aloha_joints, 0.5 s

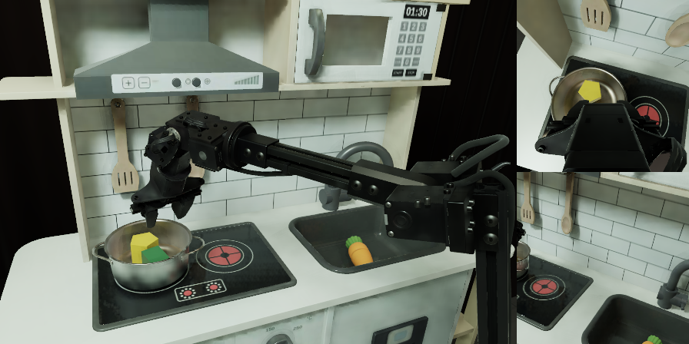R joints 32 14 -16 -12 65 22, 380 202 99, 49 8 -87, 21 -98 3, 33. Camera -102 290 358, 84 -40 -38, -42 -91 4
[0.556, 0.242, -0.273, -0.204, 1.126, 0.381, 0.66]

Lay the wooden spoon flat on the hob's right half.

[0.508, 0.102, -0.070, -0.470, 0.797, 0.601, 0.66]
